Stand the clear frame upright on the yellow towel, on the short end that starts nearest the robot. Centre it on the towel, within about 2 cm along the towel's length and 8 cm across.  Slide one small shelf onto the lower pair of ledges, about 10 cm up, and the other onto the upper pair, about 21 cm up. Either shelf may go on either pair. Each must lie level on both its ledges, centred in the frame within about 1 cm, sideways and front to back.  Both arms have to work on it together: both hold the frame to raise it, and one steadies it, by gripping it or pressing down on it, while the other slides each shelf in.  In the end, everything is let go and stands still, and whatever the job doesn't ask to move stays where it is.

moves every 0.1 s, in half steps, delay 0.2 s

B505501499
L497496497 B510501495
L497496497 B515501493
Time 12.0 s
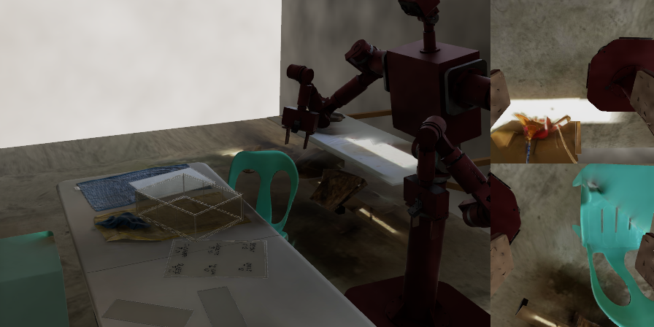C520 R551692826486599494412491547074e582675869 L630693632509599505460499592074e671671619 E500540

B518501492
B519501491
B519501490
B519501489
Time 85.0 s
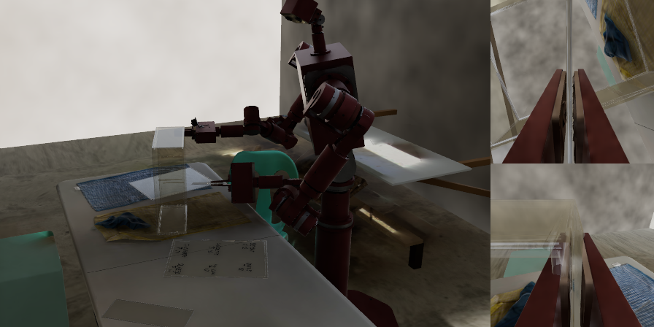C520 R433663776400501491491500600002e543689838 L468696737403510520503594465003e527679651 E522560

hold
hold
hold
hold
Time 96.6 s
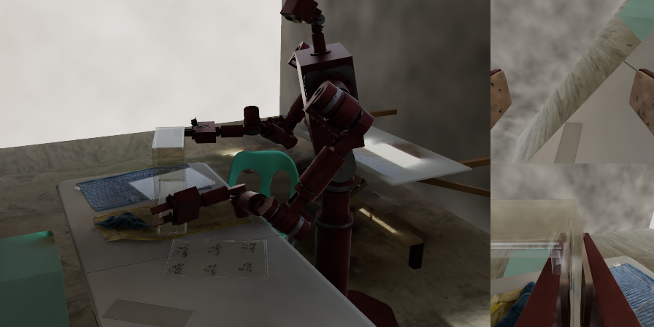C520 R433663776400501491491500600002e543689838 L425697652416522450478571567073e519673626 E522560

L507528363567426510500e480484492
L522534386565428511500e482484491
L531538411560432511500e484486491
L534538436555436509500e485486494
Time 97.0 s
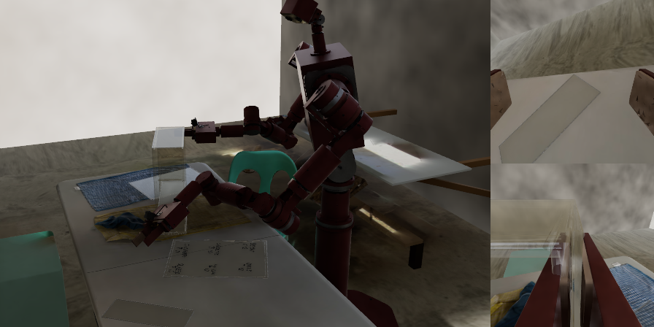C520 R433663776400501491491500600002e543689838 L426703622449549429434531569073e515669625 E522560

L535536456546442508500e484488496
L532532474541450506500e488490497
L527526485533460503500e490492498
L519518495523470503500e492494499
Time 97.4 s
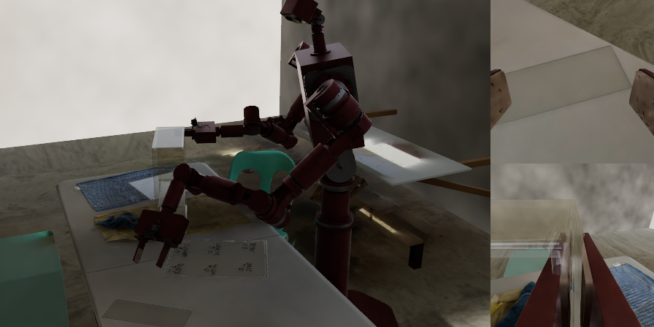C520 R433663776400501491491500600002e543689838 L434711611478574436407504536073e512667623 E522560

L512510498513482501500e496496500
L504504500504494500500e498498499
hold
hold
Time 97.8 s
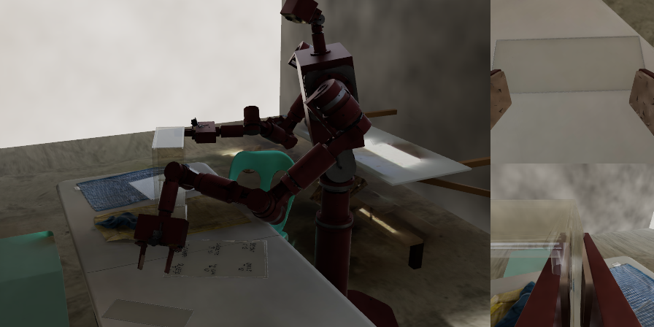C520 R433663776400501491491500600002e543689838 L436713611485579440403501526073e511666623 E522560

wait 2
L494504500500502500500e499498497
L480514496501510498500e498496495
L464528492503518497500e495492491
L452542485504524495500e492486488
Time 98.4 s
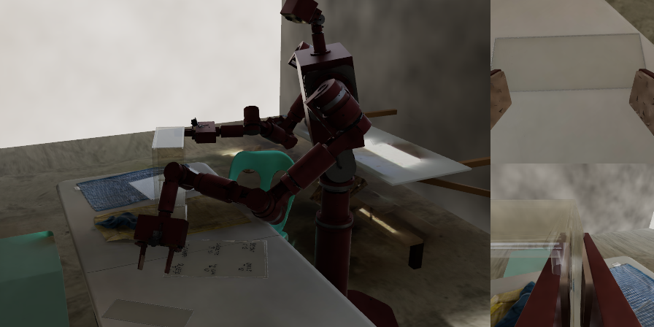C520 R433663776400501491491500600002e543689838 L435715611484579441404501529073e510665623 E522560

L442550477502528494500e489482485
L437550468503530497500e488480482
L438548462503530499500e488480480
L441542453502528501500e488478482
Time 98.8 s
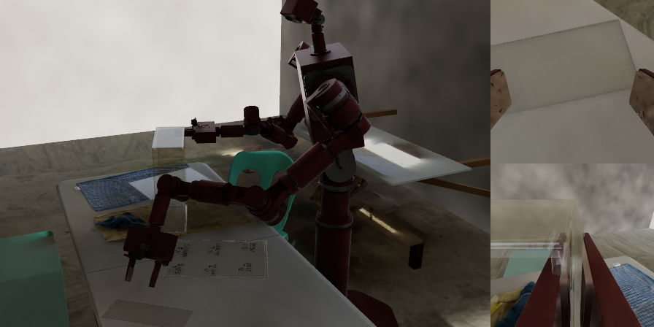C520 R433663776400501491491500600002e543689838 L423725607475581448412504548073e508662620 E522560

L444532447501526503500e490480483
L451522446500520504500e491480486
L459512451500516504500e492484488
L469504460499512504500e495488491
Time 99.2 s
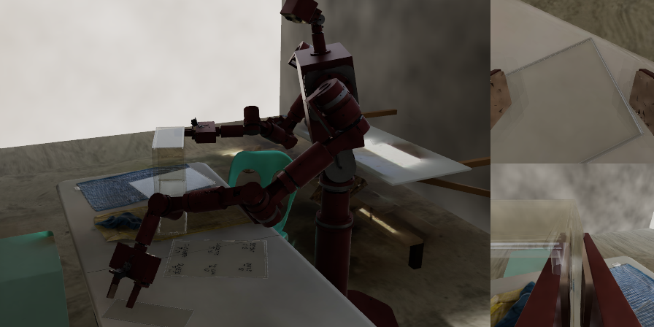C520 R433663776400501491491500600002e543689838 L411732596464581454423502564073e506658617 E522560

L482502475499508504500e497492492
L493500491e500498496
L500500496
hold
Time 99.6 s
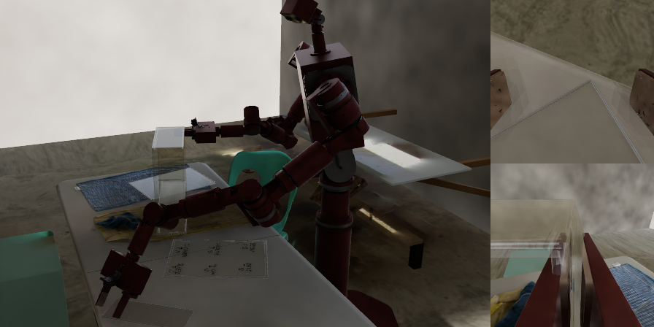C520 R433663776400501491491500600002e543689838 L407733590460580456427501569073e505656615 E522560

hold
hold
L499510502
L499520504
L500518504
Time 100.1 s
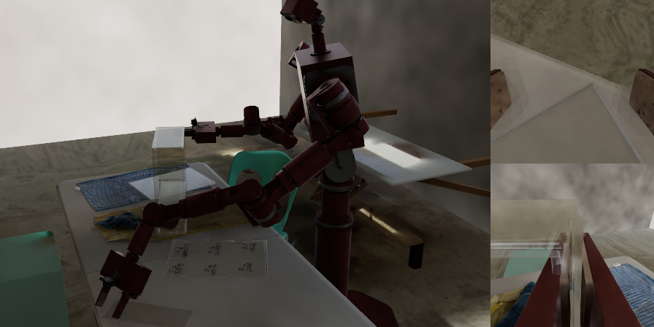C520 R433663776400501491491500600002e543689838 L406733590459580456427500569073e505656616 E522560

L503514503
L505510504
L507508505
L510508506
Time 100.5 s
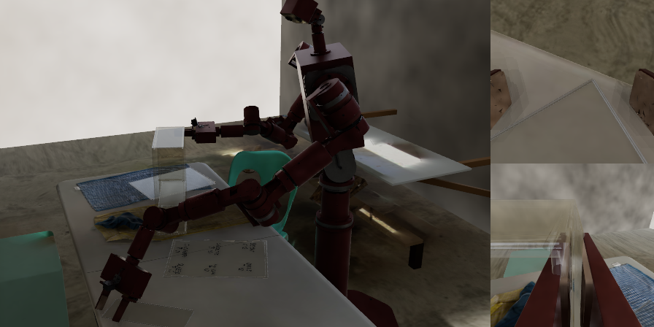C520 R433663776400501491491500600002e543689838 L407736591459580456427500569073e505657617 E522560

L513508510
L523504503503498499500
L529502498504496495500
L531504493504496495500
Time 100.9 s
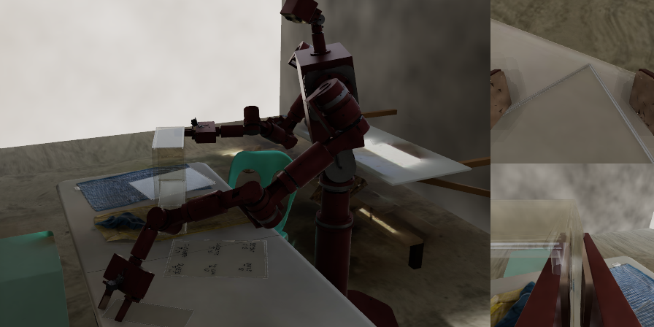C520 R433663776400501491491500600002e543689838 L409737593459580457428500569073e507658615 E522560

L528502494504496495500
L520502493
L521502496503498497500
L527502496506498496500
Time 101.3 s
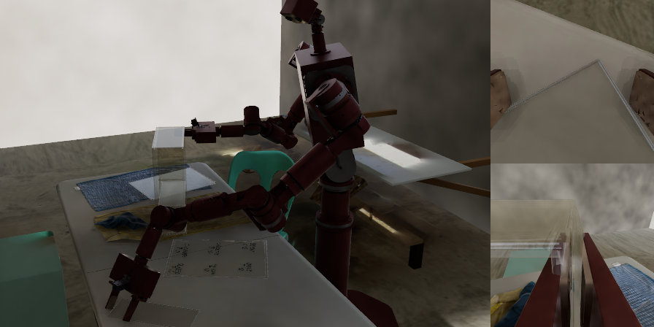C520 R433663776400501491491500600002e543689838 L413737593462583459426500568073e510659611 E522560

L531502493506496496500
L531502493504496495500
L521502495
L521502495503496497500
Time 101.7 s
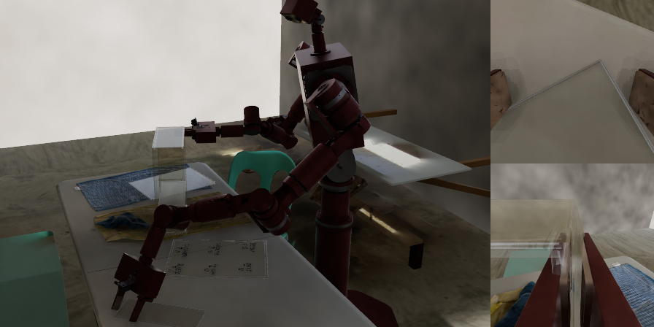C520 R433663776400501491491500600002e543689838 L419737592465585461425500567073e513660607 E522560

L528502494504496495500
L533502494504496495500
L531502493503496497500
L519502495
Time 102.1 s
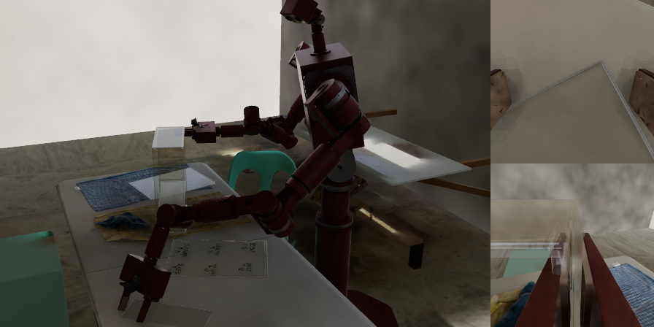C520 R433663776400501491491500600002e544689838 L424737592468587463424500565073e516660603 E522560

L521502495503498499500
L530502495503496499500
L533502494
L533502494501496498500
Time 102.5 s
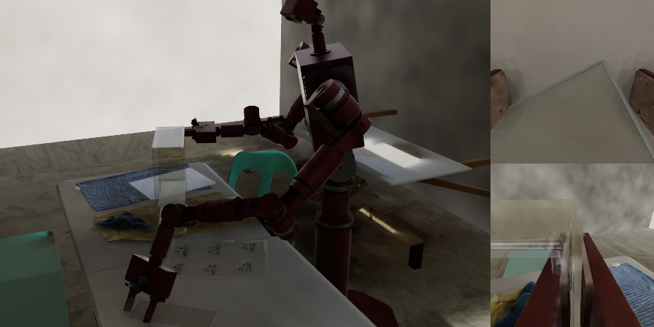C520 R433663776400501491491500600002e544689838 L428737591469588464423499564073e519661601 E522560

L523502496
L523502496
L500500500500500500500
L500500500500500500500
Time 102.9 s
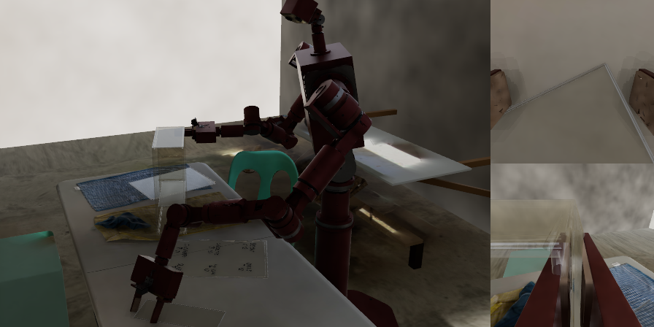C520 R433663776400501491491500600002e543689838 L432737592469588464423499563073e522661598 E522560

L488502497
L490500498
L475502486
L464502482
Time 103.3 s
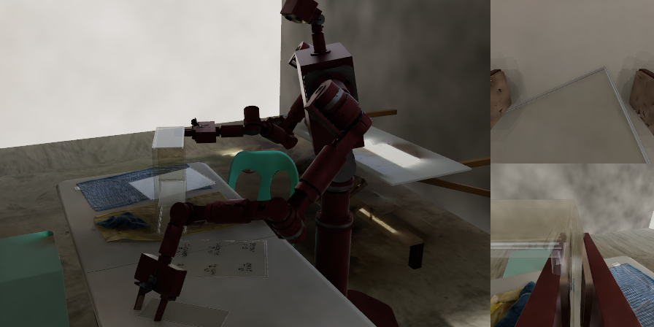C520 R433663776400501491491500600002e543689838 L433737593470589465422499563074e522661598 E522560

L449502477
L464500492
L486502503e488500513
L496500500
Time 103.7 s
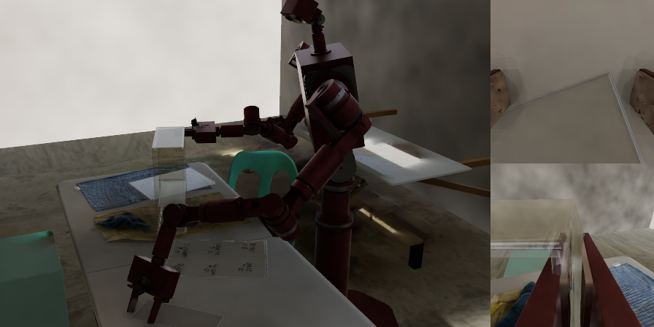C520 R433663776400501491491500600002e543689838 L428737590471588463422500563073e519660600 E522560

hold
hold
hold
L501496498
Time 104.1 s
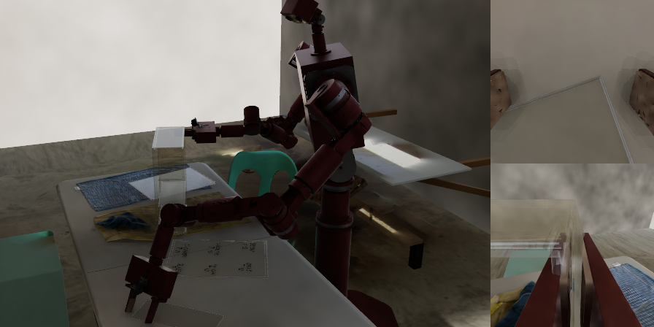C520 R433663776400501491491500600002e543689838 L428737591471588463422500562073e518660602 E522560

L500490496
L505490487500490500500
L513490479500480500500
L512492481501482498500
L514496482501482498500
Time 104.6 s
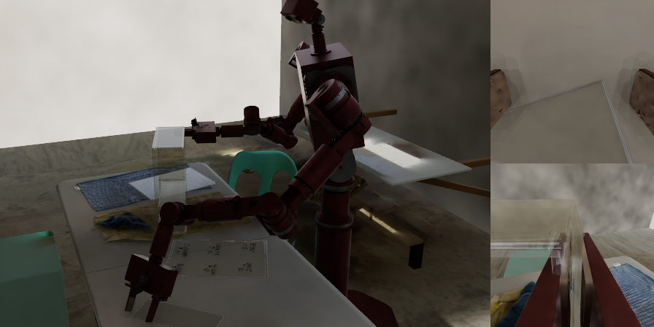C520 R433663776400501491491500600002e543689838 L429736589473588462418499557073e518660601 E522560

L518500481500480500500
L517502483500482500500
L517504483501480498500
L518508481501478498500
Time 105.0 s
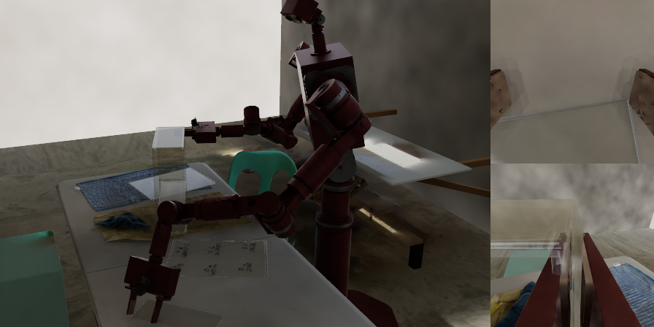C520 R433663776400501491491500600002e543689838 L432735585479589459411500545073e517659602 E522560

L514508486500484500500
L507510494498492499500
L503512499
L502510505
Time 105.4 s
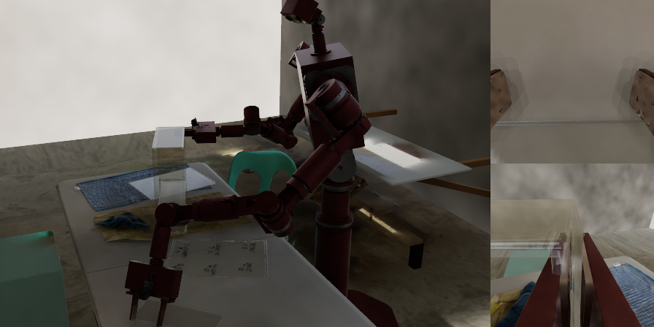C520 R433663776400501491491500600002e543689838 L435736582485589456406500534073e516660603 E522560

L504510506
L504508510
L505508515
L507506520500508500500
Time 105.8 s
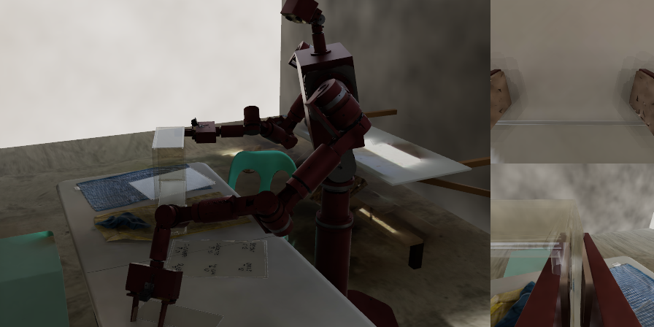C520 R433663776400501491491500600002e543689838 L435737583485588456406500533073e516660603 E522560

L509502525500516500500
L511502526500518500500
L513504527500518500500
L514504525501518498500
